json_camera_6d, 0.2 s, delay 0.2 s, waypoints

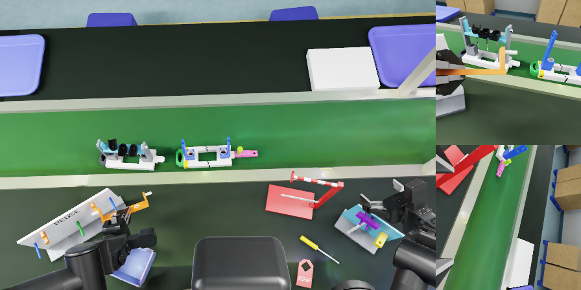R 468 127 1022, -32 -47 82, 92 -36 15, 107. L -295 217 1089, 1 -43 90, 21 88 42, 8. Camera 1252, -2 -38 -92
{"right": {"position": [0.468, 0.127, 1.022], "rotation": [-0.231, -0.803, -0.549, 0.919, -0.365, 0.147], "gripper": 0.107}, "left": {"position": [-0.295, 0.217, 1.089], "rotation": [0.978, -0.185, -0.101, 0.210, 0.883, 0.420], "gripper": 0.008}}

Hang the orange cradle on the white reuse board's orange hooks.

{"right": {"position": [0.468, 0.127, 1.022], "rotation": [-0.231, -0.803, -0.549, 0.919, -0.365, 0.147], "gripper": 0.107}, "left": {"position": [-0.348, 0.244, 1.084], "rotation": [0.977, -0.206, -0.060, 0.203, 0.794, 0.572], "gripper": 0.000}}
